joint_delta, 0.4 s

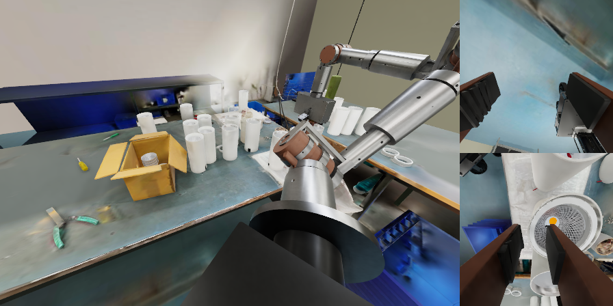R joints 128 63 -138 -96 137 95 -85, 207 -767 203, 0 0 -100, 87 -50 0, 24. L joints -118 -65 105 -115 -40 130 -44, 579 454 -47, 2 1 -100, 0 -100 -1, 72. Torso joints 310. Base. Head -54 34. Camera 116 -59 514, 47 -67 -57, -82 -58 0

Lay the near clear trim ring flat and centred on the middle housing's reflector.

R490505509518511517492501 B500500500 E501500
